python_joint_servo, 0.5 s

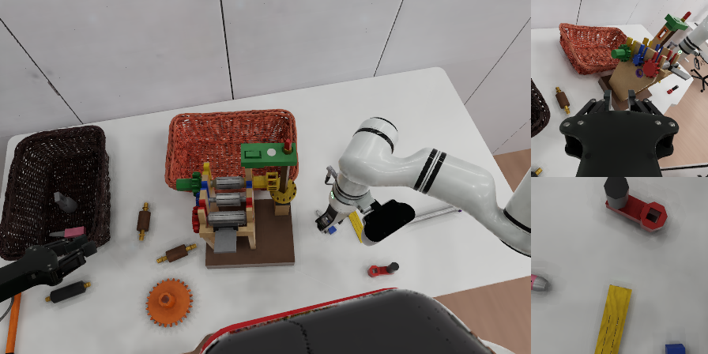R joints 49 102 -125 -67 -127 -82 25, 342 -161 36, 1 -1 -100, -35 93 -1, 32. L joints 2 -75 87 68 -128 -80 63, 323 282 245, 44 -78 -44, -64 -62 46, 23. Camera 112 38 792, 44 -10 -89, -21 -98 0
right.servo_j([0.859, 1.789, -2.188, -1.161, -2.223, -1.426, 0.439])
right.gripper.move(0.032)
left.servo_j([0.043, -1.302, 1.510, 1.182, -2.226, -1.399, 1.106])
left.gripper.move(0.023)

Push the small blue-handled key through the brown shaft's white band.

right.servo_j([0.850, 1.823, -2.204, -1.090, -2.239, -1.370, 0.408])
